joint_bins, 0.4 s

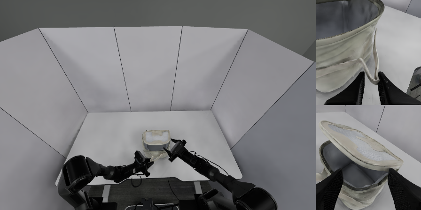R joints 23 71 -18 -36 -30 11, 272 -123 187, 70 62 -35, 70 -68 21, 64. L joints -53 100 -24 7 -44 -11, 210 -11 86, 45 -76 -48, -80 -57 16, 19. Camera -89 -34 904, 70 -3 -71, -3 -100 1

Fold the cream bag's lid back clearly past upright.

141 128 128 175 135 89 123 128 128 128 128 128 128 15
